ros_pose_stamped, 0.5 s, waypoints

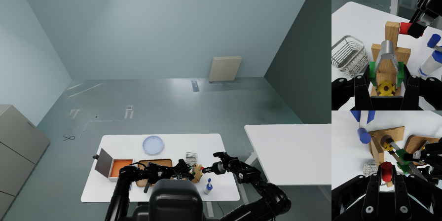R 350 -258 201, 21 48 -85, -27 87 42, 22. L 361 -173 169, 34 -67 -66, -89 -46 1, 53. Camera -54 -2 1239, 69 1 -72, 0 -100 -2
right_pose: {position: {x: 0.3500, y: -0.2580, z: 0.2006}, orientation: {x: -0.106, y: 0.956, z: 0.236, w: 0.136}}
right_gripper: {position: 0.0218}
left_pose: {position: {x: 0.3610, y: -0.1733, z: 0.1692}, orientation: {x: 0.779, y: -0.474, z: 0.348, w: 0.216}}
left_gripper: {position: 0.0531}

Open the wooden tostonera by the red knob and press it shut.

right_pose: {position: {x: 0.3498, y: -0.2578, z: 0.2006}, orientation: {x: -0.106, y: 0.956, z: 0.236, w: 0.136}}
right_gripper: {position: 0.0000}
left_pose: {position: {x: 0.3831, y: -0.1069, z: 0.1872}, orientation: {x: 0.793, y: -0.447, z: 0.361, w: 0.202}}
left_gripper: {position: 0.0426}
